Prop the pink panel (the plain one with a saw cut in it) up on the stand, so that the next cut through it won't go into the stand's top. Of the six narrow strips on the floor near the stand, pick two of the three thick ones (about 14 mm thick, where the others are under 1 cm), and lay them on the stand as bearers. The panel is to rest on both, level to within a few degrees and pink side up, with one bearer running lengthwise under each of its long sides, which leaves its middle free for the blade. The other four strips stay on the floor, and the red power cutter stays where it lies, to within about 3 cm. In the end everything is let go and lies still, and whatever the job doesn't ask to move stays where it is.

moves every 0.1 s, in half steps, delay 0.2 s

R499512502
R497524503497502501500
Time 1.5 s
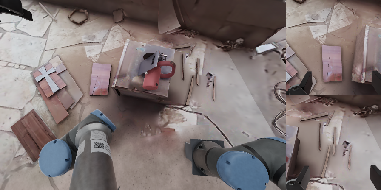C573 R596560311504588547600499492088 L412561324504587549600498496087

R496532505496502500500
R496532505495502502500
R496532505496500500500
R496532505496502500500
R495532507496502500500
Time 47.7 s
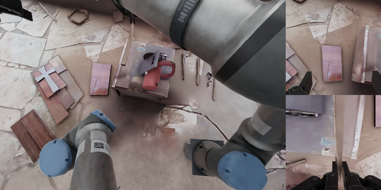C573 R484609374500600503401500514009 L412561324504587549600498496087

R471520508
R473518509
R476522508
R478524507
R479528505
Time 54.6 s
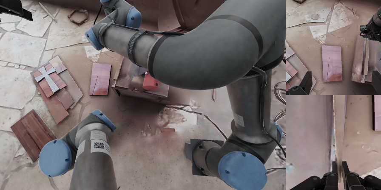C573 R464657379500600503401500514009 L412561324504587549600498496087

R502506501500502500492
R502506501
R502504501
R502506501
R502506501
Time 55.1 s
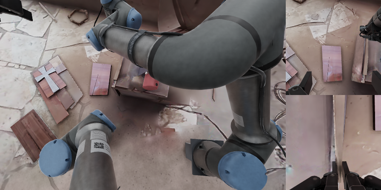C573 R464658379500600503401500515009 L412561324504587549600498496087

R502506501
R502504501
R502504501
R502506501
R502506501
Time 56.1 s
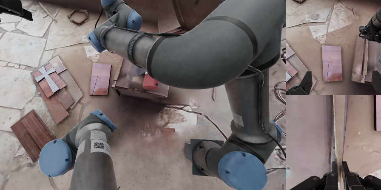C573 R464660379500600503401500515009 L412561324504587549600498496087

R500500500500500500522
R500500500500500500522
R500500500500500500522
R500500500500500500510
hold
hold
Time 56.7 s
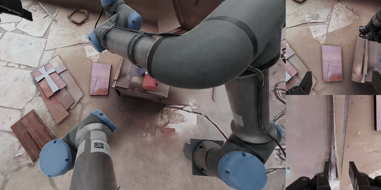C573 R464660379500600503401500515031 L412561324504587549600498496087

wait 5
R502474501
R504448501
R520434514500486500500
R534438524499472502500
R549448534499462502500
R551450535499460502500
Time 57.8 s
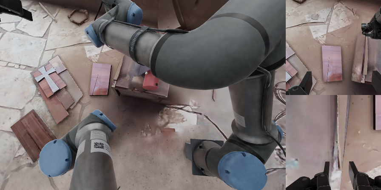C573 R466653380501600503401500511031 L412561324504587549600498496087

R555452536502460501500
R555452536502458501500
R536466525502474501500
R515482512500490500500
R498494499
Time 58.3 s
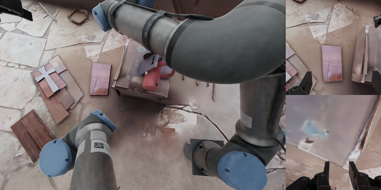C573 R478643388500600502402500479031 L412561324504587549600498496087

R497494501
hold
R498496499
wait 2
R500498500500498500500
R504500501500494500500
R509502505500488500500
R515504510500482500500
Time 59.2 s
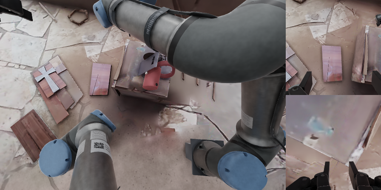C573 R479642389500600502403500477031 L412561324504587549600498496087

R521506512500474500500
R525508514500470500500
R530512516500464500500
R534514518498460499500
R538516519498456499500
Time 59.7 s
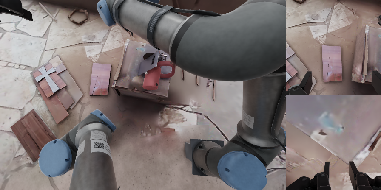C573 R483642391499600502409500460031 L412561324504587549600498496087

R540514520498454499500
R543514523500452500500
R543516521500450500500
R545516522500448500500
R546516520500446500500
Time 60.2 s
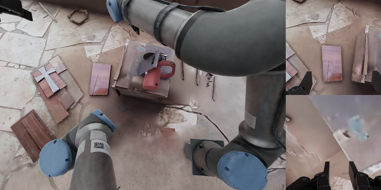C573 R492645395498600501429500430031 L412561324504587549600498496087

R548518521500446500500
R546516520500448500500
R547518518500448500500
R547516516500450500500
R545514516499452502500
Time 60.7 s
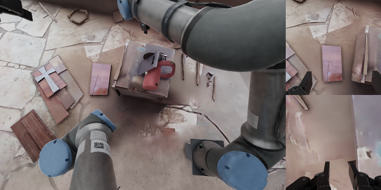C573 R502647400498600501464500407031 L412561324504587549600498496087

R544516515500454500500
R538514513500458500500
R535512514500462500500
R532512510500466500500
R529512509500470500500
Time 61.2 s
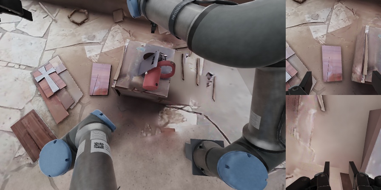C573 R511650403497600500501500400031 L412561324504587549600498496087

R523508507500476500500
R519508505500484500500
R511506504500490500500
R506504502
R502504501
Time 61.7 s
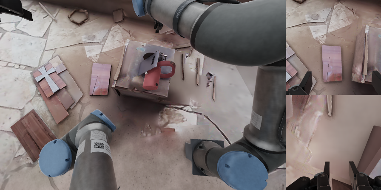C573 R516651405497600499521500402031 L412561324504587549600498496087

R502504501
R502504501
R502504501
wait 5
R522562519499502504500
R577696551496502511500
R632818564495504519500
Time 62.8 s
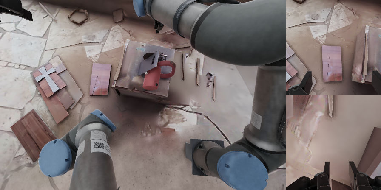C573 R517653405497600499522500402031 L412561324504587549600498496087

R601734539497502514500
R572658513498502510500
R526554504
R520542504
R497496503
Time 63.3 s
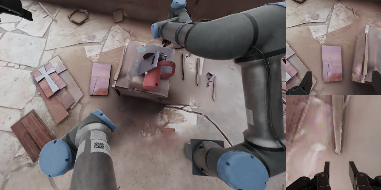C573 R537699414488599497520499402031 L412561324504587549600498496087

R497494503
R497496501
R497496501
R497496501
R497496501
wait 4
R502508501
R504516501
R506522502
R506518500
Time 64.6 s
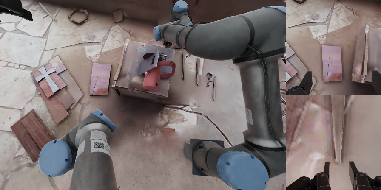C573 R538701414487599497520500402031 L412561324504587549600498496087

R506516500
R506518500
R507522498
R507520498
R505516498
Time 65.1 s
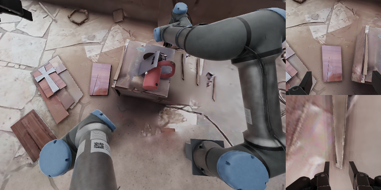C573 R538704415487599497520500402031 L412561324504587549600498496087

R505516498
R504514500
R504514500
R504514500
R503514499
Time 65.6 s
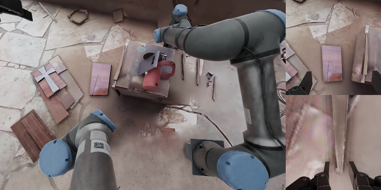C573 R539707415487599497520500402031 L412561324504587549600498496087

R503514499
R503512499
R503512499
R503510499
R503512497
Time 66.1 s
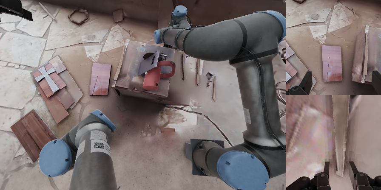C573 R539708415487599497520500402031 L412561324504587549600498496087

R503512497
R503512497
R503512497
R503512497
R503512499
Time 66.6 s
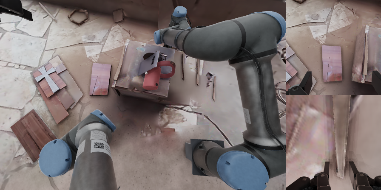C573 R539709415487599497520500402031 L412561324504587549600498496087

R503512499
R503510499
R503508497500500500470
R503506497500500500470
R503508497500500500471
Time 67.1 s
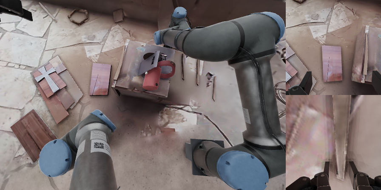C573 R539710415487599497520500402030 L412561324504587549600498496087

R503504499500500500487
R503504499500500500487
R503504499500500500487
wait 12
R501502498498500499514
R501502498498500499509
R501502498500500500509
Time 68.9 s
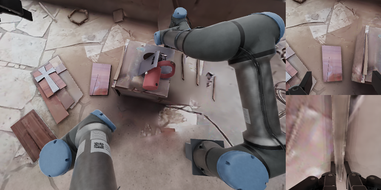C573 R539711415486599497520500402014 L412561324504587549600498496087

hold
hold
hold
hold
hold
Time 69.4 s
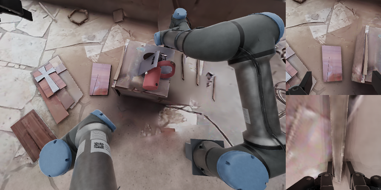C573 R540712414486599497520500402022 L412561324504587549600498496087

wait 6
R500504500
R500506500
R500506500
R501506498
R501506498
R501506498498500499478
R501504498498500499478
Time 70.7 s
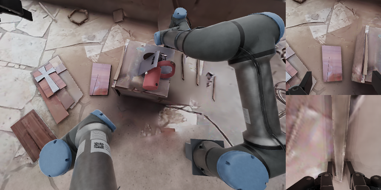C573 R539711415486599498520500402022 L412561324504587549600498496087

R501502498498500499480
R501502498500500500487
R501502498500500500487
R501502498500500500487
hold
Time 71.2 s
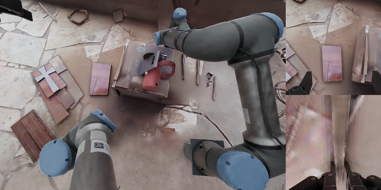C573 R539712415486599497520500402014 L412561324504587549600498496087

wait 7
R501494498
R501488498
R501482498
R499478502
R499476502
R499476502
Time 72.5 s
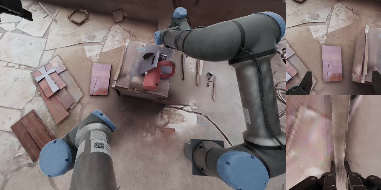C573 R540710414486599497520500402014 L412561324504587549600498496087

R500484500
R500490500
R500496500
R499494502
R499496502
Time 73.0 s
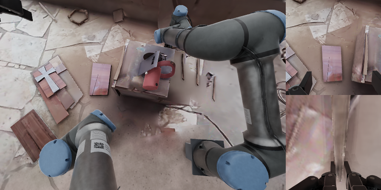C573 R540708414487599497520500402014 L412561324504587549600498496087

R499496502
R499496502
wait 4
R500480500
R500460500
R495426490
R493410480
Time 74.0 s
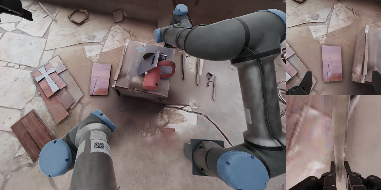C573 R539705415486599497520500402014 L412561324504587549600498496087

R487396473
R486398475
R482398476500504500490
R479398477500508500490
R471394480500524500490
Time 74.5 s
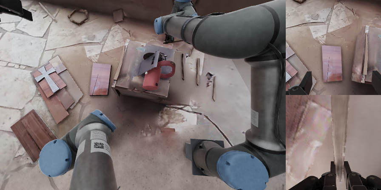C573 R537683411486599497520500402014 L412561324504587549600498496087

R466392482498534499490
R462390483498542499490
R461392485498542499490
R460390487500542500490
R458392486500542500490
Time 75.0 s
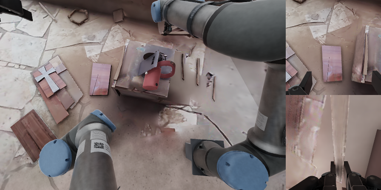C573 R530658407486599500497499400014 L412561324504587549600498496087

R453394484500542500490
R449398482500542500490
R449416482498542499490
R451430483499544497490
R453446482499544497490
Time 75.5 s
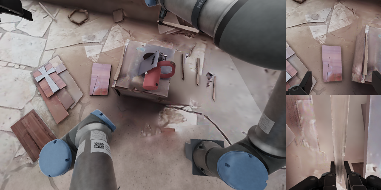C573 R520634403487599504464499407014 L412561324504587549600498496087

R452450481500544500490
R450454480500544500490
R448456480500544500490
R446456479500544500490
R446458479500544500490
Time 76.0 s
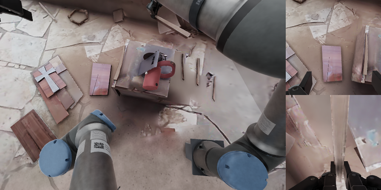C573 R509622399490599508434499425014 L412561324504587549600498496087

R456468481500536500490
R468478483500528500490
R476484484500522500490
R477488482498520499490
R484490487498514499490
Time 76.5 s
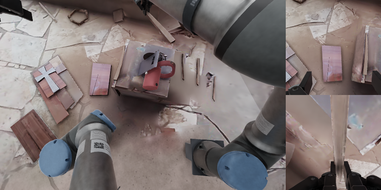C573 R499614395493599510415499447014 L412561324504587549600498496087

R484492487500518500490
R481492484500524500490
R478492479500530500490
R481494478498530499490
R482494476499532497490
